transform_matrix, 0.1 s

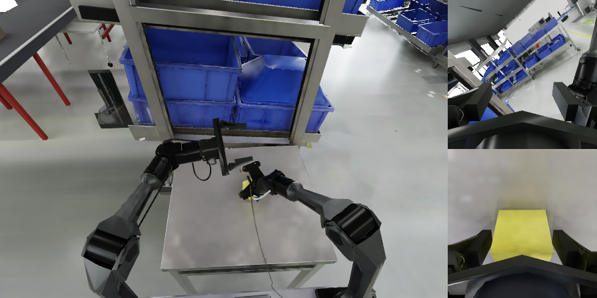R 400 -74 30, 44 20 -87, -42 91 0, 83. L 355 -24 353, 15 -99 3, -77 -14 -63, 84. Camera -83 36 814, 67 0 -74, -3 -100 -3
right matrix: -0.794 -0.417 0.442 0.400 -0.365 0.909 0.201 -0.074 -0.486 -0.002 -0.874 0.030; gripper: 0.083
left matrix: -0.621 -0.768 0.154 0.355 -0.075 -0.138 -0.988 -0.024 0.780 -0.625 0.028 0.353; gripper: 0.084

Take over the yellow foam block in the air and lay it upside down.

right matrix: -0.730 -0.445 0.519 0.411 -0.386 0.895 0.225 -0.068 -0.565 -0.036 -0.825 0.048; gripper: 0.084
left matrix: -0.622 -0.768 0.154 0.355 -0.075 -0.138 -0.988 -0.024 0.780 -0.625 0.028 0.353
